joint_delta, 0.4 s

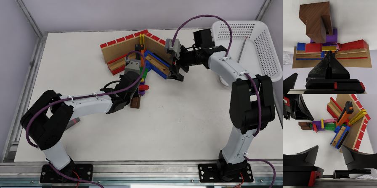R joints 12 104 78 -26 -47 -55, 410 -108 129, 25 81 -54, 97 -19 16, 88. L joints -45 99 53 7 -27 -19, 357 48 71, 82 -17 -55, 21 98 2, 0. Camera -177 -14 929, 50 3 -87, 0 -100 -3

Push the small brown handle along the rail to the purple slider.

R490508508547529531499 L517547502567549531500
